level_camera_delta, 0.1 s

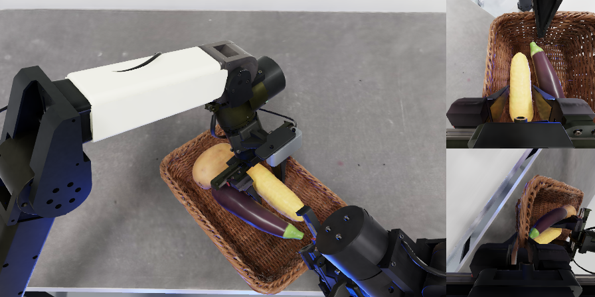R 124 523 170, -32 84 43, -52 -54 66, 10. L 76 539 290, 38 85 -35, -76 7 -65, 49. Camera 617, 0 82 57, 100 0 0

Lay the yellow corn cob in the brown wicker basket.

R501501500500500500490 L485471510500500499501
